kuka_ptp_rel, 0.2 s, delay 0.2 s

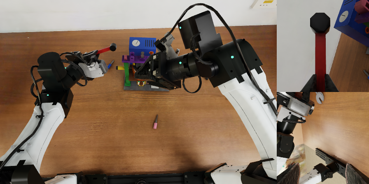R joints 23 91 103 -69 -41 39, 293 4 336, 10 76 -64, -1 -64 -77, 52. L joints 0 85 51 15 32 69, 441 169 244, 82 -51 -27, -47 -32 -82, 12. Camera 70 30 787, 37 -2 -93, -3 -100 1

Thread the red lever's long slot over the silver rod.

R: PTP_REL {A1 0.02, A2 -0.09, A3 0.00, A4 0.06, A5 0.14, A6 0.01}
L: PTP_REL {A1 -0.09, A2 -4.47, A3 -4.40, A4 4.19, A5 2.19, A6 4.23}
L: GRIP(0.0)
